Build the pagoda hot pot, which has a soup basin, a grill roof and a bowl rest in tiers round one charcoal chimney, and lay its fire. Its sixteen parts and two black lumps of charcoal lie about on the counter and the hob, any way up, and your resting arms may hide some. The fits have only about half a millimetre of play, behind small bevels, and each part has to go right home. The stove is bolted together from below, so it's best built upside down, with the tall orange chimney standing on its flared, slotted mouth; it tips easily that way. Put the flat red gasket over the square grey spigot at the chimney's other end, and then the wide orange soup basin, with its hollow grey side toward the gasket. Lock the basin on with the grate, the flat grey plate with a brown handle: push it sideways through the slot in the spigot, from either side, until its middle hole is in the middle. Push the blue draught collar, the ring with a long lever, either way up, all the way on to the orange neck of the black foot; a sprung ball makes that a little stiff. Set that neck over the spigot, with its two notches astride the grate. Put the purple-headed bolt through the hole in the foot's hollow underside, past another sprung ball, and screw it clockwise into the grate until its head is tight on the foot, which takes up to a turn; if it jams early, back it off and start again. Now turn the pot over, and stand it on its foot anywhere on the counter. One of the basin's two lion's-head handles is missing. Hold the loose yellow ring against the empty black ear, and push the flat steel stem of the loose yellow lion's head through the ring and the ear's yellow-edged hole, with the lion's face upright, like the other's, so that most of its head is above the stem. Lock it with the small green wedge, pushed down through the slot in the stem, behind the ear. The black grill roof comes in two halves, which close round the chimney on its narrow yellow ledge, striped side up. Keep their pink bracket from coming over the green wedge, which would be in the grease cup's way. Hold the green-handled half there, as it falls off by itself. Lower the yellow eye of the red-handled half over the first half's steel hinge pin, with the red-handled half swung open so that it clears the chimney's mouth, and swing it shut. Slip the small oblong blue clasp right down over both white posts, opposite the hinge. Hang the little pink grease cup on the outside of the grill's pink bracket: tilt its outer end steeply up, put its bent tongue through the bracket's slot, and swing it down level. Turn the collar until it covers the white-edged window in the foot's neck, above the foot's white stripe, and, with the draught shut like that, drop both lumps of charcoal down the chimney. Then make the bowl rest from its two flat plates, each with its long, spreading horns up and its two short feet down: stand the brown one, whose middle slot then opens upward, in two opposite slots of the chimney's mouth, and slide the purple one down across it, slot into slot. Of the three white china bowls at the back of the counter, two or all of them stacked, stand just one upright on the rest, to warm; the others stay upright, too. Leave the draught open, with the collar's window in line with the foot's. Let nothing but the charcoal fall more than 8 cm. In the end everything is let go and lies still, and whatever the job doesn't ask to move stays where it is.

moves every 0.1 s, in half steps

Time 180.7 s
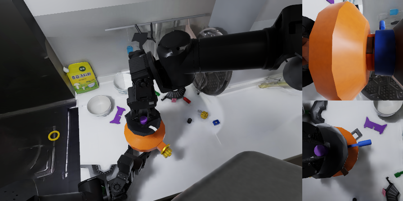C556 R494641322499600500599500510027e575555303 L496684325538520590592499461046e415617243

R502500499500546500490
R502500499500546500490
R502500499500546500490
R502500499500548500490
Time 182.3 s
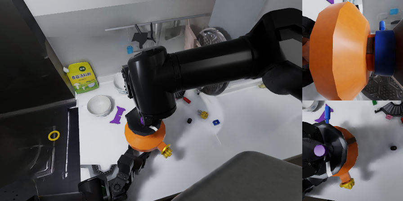C556 R495642322500600501532501405027e564556301 L496684325539520590592499461046e415617243

R496500499500530500490
R496502499500526500490
R497502497500524502490
R497500497500524502490e481498492
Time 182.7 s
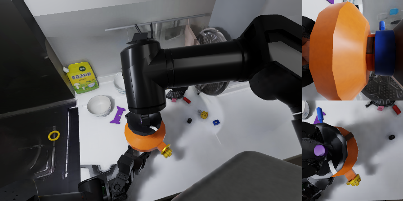C556 R495642322500600501513501401027e560559301 L496684325539520590592499461046e415617243

R497500497498514500490e486486490
hold
hold
hold
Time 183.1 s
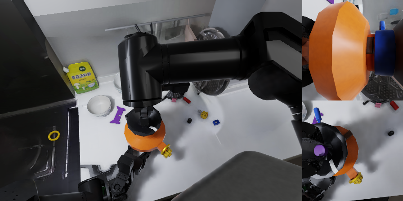C556 R495642322500600500509500400027e559558300 L496684325539520590592499461046e415617243

hold
R498500501500512500490
R498500501500522500490
R498502500500526502490
R498500500500526502490
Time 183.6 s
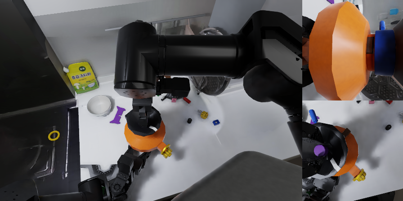C556 R495642322499600501494501400027e557559300 L496684325539520590592499461046e415617243

R498500501500526500490
R500500502501524504490
R500500500500514502490
hold
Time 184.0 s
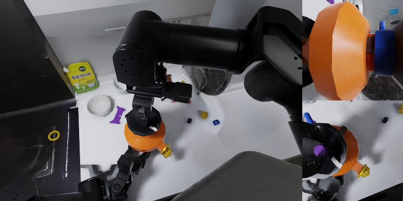C556 R495642322498600501481500402027e556558299 L496684325539520590592499461046e415617243

hold
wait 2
R500500500500510500490
R500500500500520500490
R500500502498524500490
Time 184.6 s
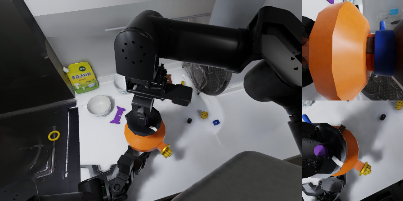C556 R495642322497600502472501404027e556559300 L496684325539520590592499461046e415617243

R500502502498524500490
R500502502498524500490
R500502502498524500490
R500500502500514500490
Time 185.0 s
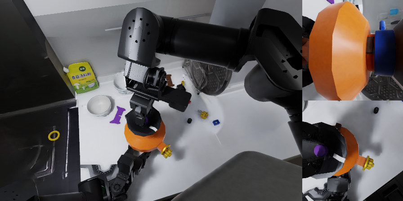C556 R495642322498600501457500410027e557560300 L496684325539520590592499461046e415617243

hold
hold
hold
hold
R500500502500502500516
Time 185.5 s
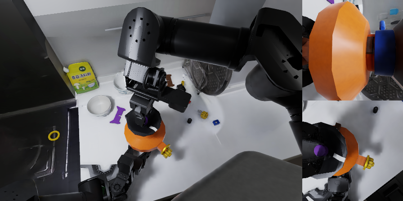C556 R495642322498600501456500410027e557559300 L496684325539520590592499461046e415617243

R500500502500500500516
R500500500500500500514
R501502494498500500506
hold
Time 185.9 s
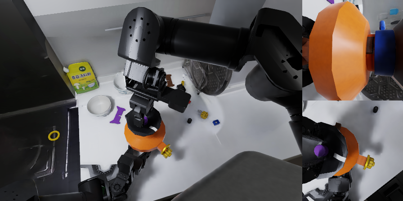C556 R495642322498600501456500410041e557560300 L496684325539520590592499461046e415617243

hold
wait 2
R500468500499500498500
R500438500502502499500
R492458498
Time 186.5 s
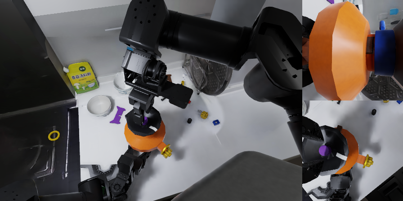C556 R495635322498600502455501411041e556560300 L496684325539520590592499461046e415617243

R500486502e500504502
hold
hold
hold
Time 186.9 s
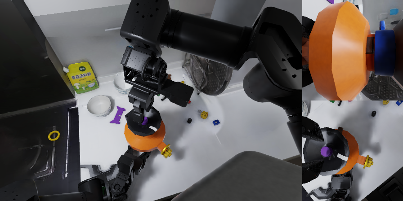C556 R495635322498600502455501411041e556561300 L496684325539520590592499461046e415617243

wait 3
R499514498
R497524497499500498500
R498526500
R497520497497500497500
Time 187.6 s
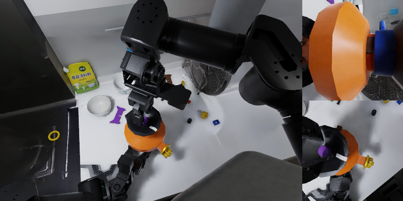C556 R495638322499600502455502411041e556565301 L496684325539520590592499461046e415617243

R497514495
R497514495
R497514497
R498512500
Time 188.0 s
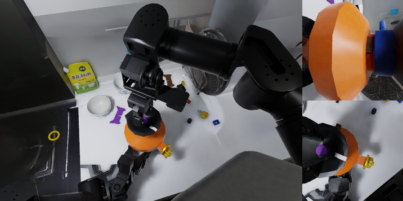C556 R494641322500600501455501411041e556570303 L496684325539520590592499461046e415617243

R499512498
R498508500
R500504500498500500460
R500500500498500500460
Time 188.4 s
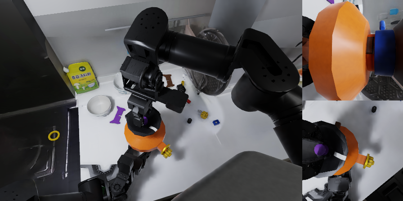C556 R494642322500600501455501411029e556571303 L496684325539520590592499461046e415617243

R501500502500500498469
R499500498498498500474
R499500498498498500474
R498498500498500500474
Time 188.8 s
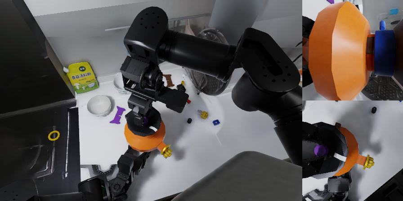C556 R494642322500600501455501411027e556571303 L496684325539520590592499461046e415617243

R498500500
R498502500
R498502500498510500490
R500502500500520500490
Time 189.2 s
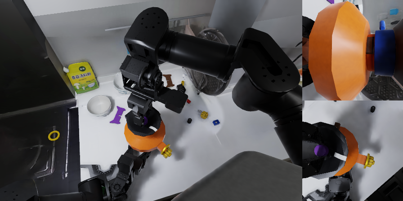C556 R494642322500600501450501413027e557571303 L496684325539520590592499461046e415617243

R500502500500526500490
R502500499500526500490
R502500499500528498490
R502500499500530498490
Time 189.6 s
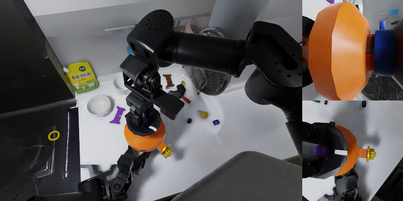C556 R494643322500600501434501425027e562567304 L496684325539520590592499461046e415617243

R502500499500532500490e533500510
R502500499500536500490e537504511
R501500496498540500490
R500500498498542500490
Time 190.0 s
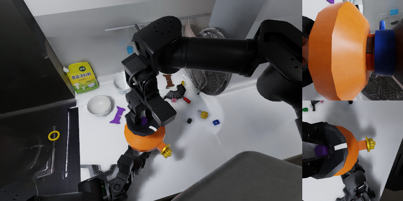C556 R494643322501600501415501447027e569566306 L496684325538520590592499461046e415617243

R502500499500544500490
R502500499500546500490
R503500497500526500490e520500503
Re509508504
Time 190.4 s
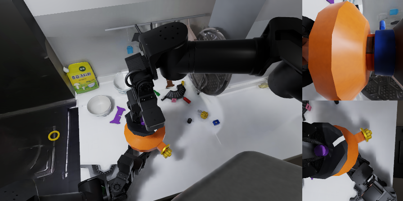C556 R494643322501600501405501469027e573564306 L496684325539520590592499461046e415617243

hold
hold
hold
R500498498500514500490
R500500498500530500490
